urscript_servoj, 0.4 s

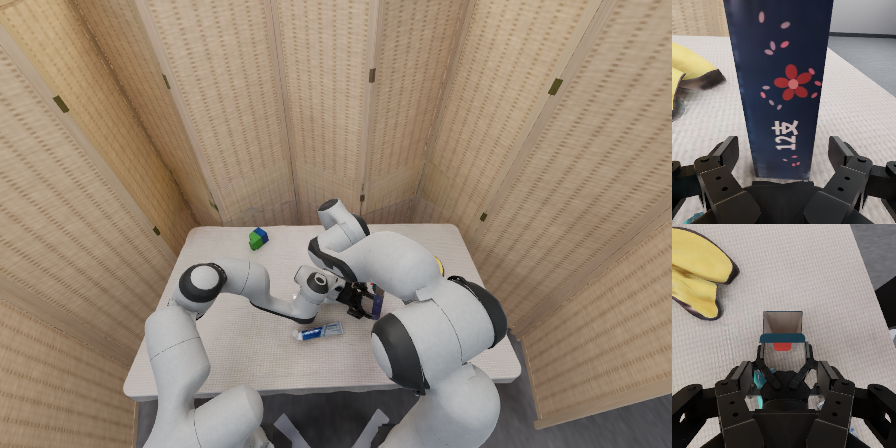R joints 31 6 -9 -119 -17 107 85, 476 -131 235, -16 -37 -91, -97 21 8, 59. L joints 32 70 -61 -120 -26 158 72, 451 -171 48, -22 -89 -41, -97 20 9, 78. Camera -84 -50 1098, 69 2 -73, 1 -100 -2
servoj([0.5372, 0.1014, -0.1623, -2.0826, -0.2920, 1.8699, 1.4863]) # right
rq_move(78) # right
servoj([0.5591, 1.2291, -1.0562, -2.0961, -0.4567, 2.7505, 1.2651]) # left
rq_move(20) # left

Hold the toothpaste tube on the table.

servoj([0.5458, -0.0257, -0.1248, -2.2741, -0.1248, 2.0732, 1.3504]) # right
rq_move(73) # right
servoj([0.6783, 1.1235, -1.0875, -2.1612, -0.4516, 2.6632, 1.2409]) # left
rq_move(140) # left
